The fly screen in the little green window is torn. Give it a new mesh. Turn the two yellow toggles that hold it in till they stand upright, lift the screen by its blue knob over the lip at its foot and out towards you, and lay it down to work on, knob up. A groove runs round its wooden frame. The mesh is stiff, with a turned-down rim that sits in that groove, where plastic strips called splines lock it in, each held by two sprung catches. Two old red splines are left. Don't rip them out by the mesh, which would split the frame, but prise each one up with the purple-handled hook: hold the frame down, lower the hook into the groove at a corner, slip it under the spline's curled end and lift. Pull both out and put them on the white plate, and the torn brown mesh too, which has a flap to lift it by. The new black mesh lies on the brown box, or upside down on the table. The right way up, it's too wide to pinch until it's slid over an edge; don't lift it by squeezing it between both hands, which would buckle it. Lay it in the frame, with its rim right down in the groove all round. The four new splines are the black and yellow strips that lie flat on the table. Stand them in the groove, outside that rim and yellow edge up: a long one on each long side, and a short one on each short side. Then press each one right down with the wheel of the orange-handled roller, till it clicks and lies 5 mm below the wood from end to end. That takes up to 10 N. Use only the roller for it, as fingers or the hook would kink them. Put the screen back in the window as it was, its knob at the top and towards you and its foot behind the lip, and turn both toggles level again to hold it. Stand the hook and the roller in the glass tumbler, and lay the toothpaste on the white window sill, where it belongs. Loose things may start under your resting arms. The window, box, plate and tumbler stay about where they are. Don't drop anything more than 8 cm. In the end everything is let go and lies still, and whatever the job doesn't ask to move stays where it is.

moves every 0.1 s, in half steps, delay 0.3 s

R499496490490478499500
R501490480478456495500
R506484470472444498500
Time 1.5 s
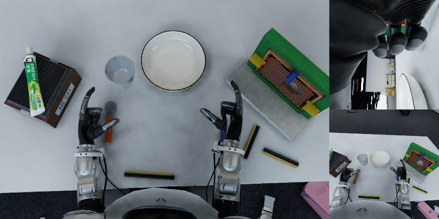C575 R533710314432474569430496429084e536712228 L463714311581475552448508585085e458711230

R506484467469442502500
R511484463469442506500
R519484458469442506500
R528484453468444510500
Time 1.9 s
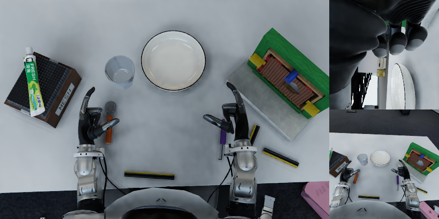C575 R532709309413486547454486412084e545710228 L463714311581475552448508585085e458711230

R535486450470444512500
R543488445469446518500
R550486444471448521500
R554486440475448525500
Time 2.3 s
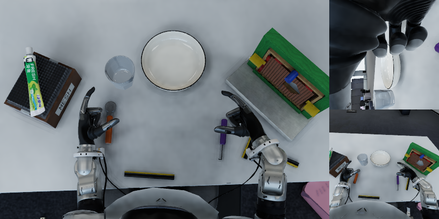C575 R535707301402490514490467406084e559704230 L463714311581475552448508585085e458711230

R558486439478448527500
R544490459488468519500
R526492483497488510500
R512490498
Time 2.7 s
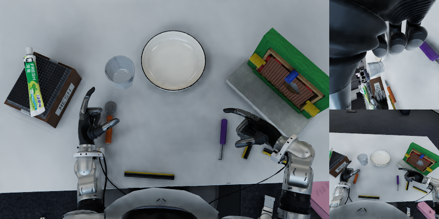C575 R542706289404477482527451417084e566698233 L463714311581475552448508585085e458711230

R510490503
R509490505
R509490505
R509492505
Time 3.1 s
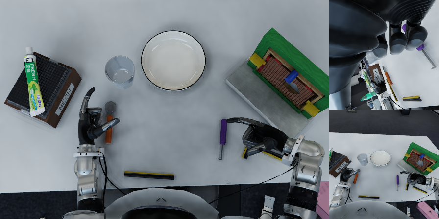C575 R544706286407472477535450420084e568697235 L463714311581475552448508585085e458711230

R506494503
R504496502
hold
hold
